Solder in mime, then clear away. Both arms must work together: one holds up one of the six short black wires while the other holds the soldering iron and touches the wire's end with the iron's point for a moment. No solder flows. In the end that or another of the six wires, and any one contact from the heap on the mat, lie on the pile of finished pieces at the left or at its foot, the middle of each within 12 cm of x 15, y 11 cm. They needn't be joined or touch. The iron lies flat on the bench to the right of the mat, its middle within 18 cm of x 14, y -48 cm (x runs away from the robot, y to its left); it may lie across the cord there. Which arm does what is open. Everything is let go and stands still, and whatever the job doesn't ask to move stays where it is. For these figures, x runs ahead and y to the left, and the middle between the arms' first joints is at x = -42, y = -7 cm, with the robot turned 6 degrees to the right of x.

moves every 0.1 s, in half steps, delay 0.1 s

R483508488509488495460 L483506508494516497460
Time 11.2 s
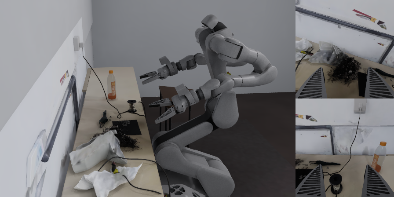C520 R483651757407534487486500599119e647620761 L502658629408539490477470593119e661617661

R465518474515476488460 L464512518488530495460
R454514463517470488460 L451508527488536495460e458576383
R450508462517470490469 L449508527488538495460e446570369
R450506462517470490478 L451510527485540492460
R448506464519470490500 L451510527485538494479
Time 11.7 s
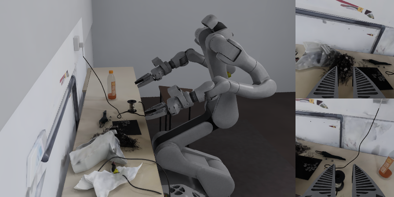C520 R475658750417548472463489592043e625639776 L492662634412545513505481598026e651629640

R447510468519470490500 L451508525487538495494
R449510470519470490500 L451510521487538493500
R448510474521472490500 L450510519485538494500
R449512472521472488500 L452510517485536494500
R448512474521470488500 L454510517485536494500
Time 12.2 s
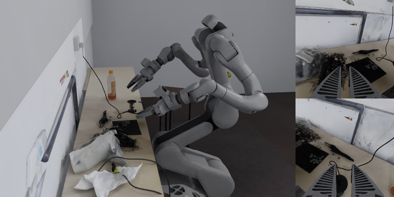C520 R465664740433563461438481576043e587647797 L480665641423553535536491593020e629633612

R448512478521472488500 L454510517485538494500
R448512482521472488500 L452508515485538494500
R441508490523474490500 L450506513485536494500
R441502484521474492500 L451504511485536494500
R437496483519474492500 L449502509484536496500
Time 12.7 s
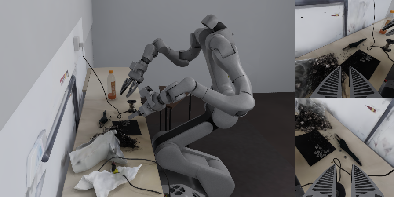C520 R456672732454578458418480553043e554633810 L471670648442563552565496576020e604623591

R435494483519474492500e383406518 L445500506484536496500
R429486484519474494500e389408504 L443496502484534498500
R423478486519474496500 L438490497484534500500
R422476481516474498500 L437490501484534498500
R425478472515472496500 L432482499484534500500
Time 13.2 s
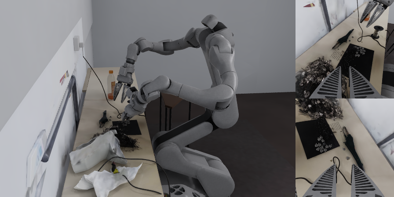C520 R447679727475590463405484527043e529616809 L462677654468573560586497550020e576610584

R431484466517472494500 L427474502486534502500
R452478475508484499500 L447470502493518505500e427458508
R461480474506486499500 L453472507496516504500e437456509
R468504480511482493500 L462494500490522499500
R464498476511482495500e451454450 L455484507492522501500
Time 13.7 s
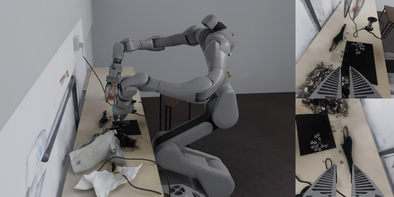C520 R437681722488595470401489508043e514607798 L453677656483579558595499530020e554601587

R476492483504490498500e469458474 L469482509498512502500
R471482485502492500500 L477490508498510502500e465466510
R477496489506490499500 L483502506496512500500e460462514
R483500488506490497500 L470484497496510502500
R487498489504492496500e480470476 L479486504498508502500
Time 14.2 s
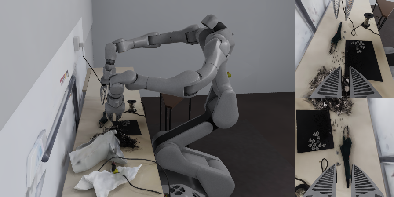C520 R433681719494596474400493498043e507601790 L448677658490581557598498519020e542596592

R487498491504494498500e482466482 L485496504498508502500
R477486489502494502500 L490500503498508500500e472468513
R483492490502494500500 L488498503496506500500e470464515
R491500493504494498500 L476484497496506502500
R492500495e490476485 L484490502
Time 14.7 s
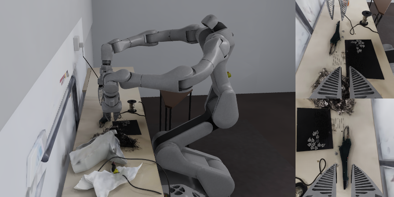C520 R431682718497597477400495493043e504597785 L446677659495583556599498513020e536591595

R496498496e492478495 L494496503
R488486497 Le498486498
R494494497 Le498486498
R496498498 L492492497
R496498498 L496494500
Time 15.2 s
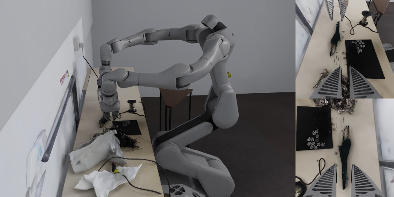C520 R430682718497598478400495492043e503594783 L445677659495583556599498512020e534589597

hold
hold
hold
hold
hold
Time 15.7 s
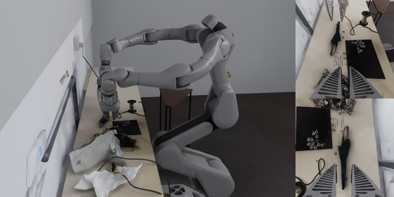C520 R430682717497597478400495492043e503594783 L445677659495583555599498512020e534589597

hold
hold
R501520494 L498524518500500500487
R501540488500498498500 L494548536500500500487
R507538491 L501540528
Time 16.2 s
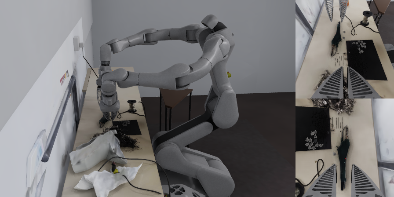C520 R430685716497597478400495492043e503595782 L444681662495583556599498512003e533590598

R505540490 L501542528
R503544490500498500500e499508488 L497548532e482502520
R505538492e499502492 L499542528e482496518
R499520494 L488518521
R496516498 L492522521
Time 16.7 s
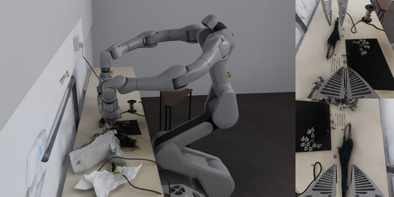C520 R430693714497597478401495491043e503598779 L444690669495583555599498512003e529592602

R502522500 L500526522
R504522500 L500526516
R504518500 L501522512e489494511
R504516502 L501518508e491490509
R502516502 L491502505
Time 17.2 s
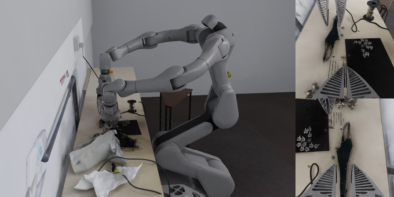C520 R430696714497597477401495491043e503599778 L444696673496583555599497512003e527593605

R502516502e496494496 L495504508
R502514502e496492498 L499510508
R494500499 L501512508
R496504500 L501512508
R500506500 L502510504
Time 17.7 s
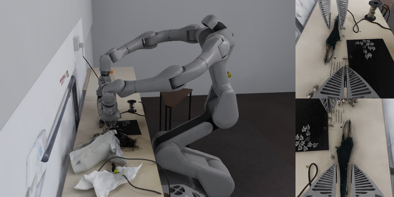C520 R429698714497597478401495491043e503599777 L443697674495583556599498512003e526593607

R502504500 L502506502e496490504
R504506500 L502504500e496490502
R504506500 L492494497
R504506500 L496496498
R504504502 L496498498
